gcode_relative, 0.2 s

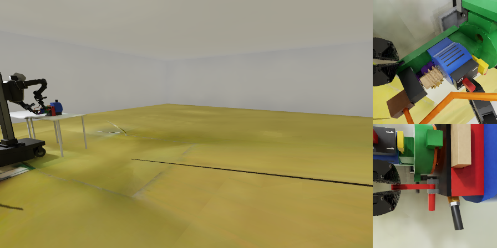R 329 -156 140, 34 -4 -94, -9 -100 1, 10. L 231 -37 63, 17 -83 -54, -62 -51 59, 3. Camera -1644 -3842 562, 90 38 -21, 39 -92 0

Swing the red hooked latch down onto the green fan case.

T1 G91 G1 X0.0 Y0.0 Z-0.3 A0.0 B0.0 C0.0 S6.7
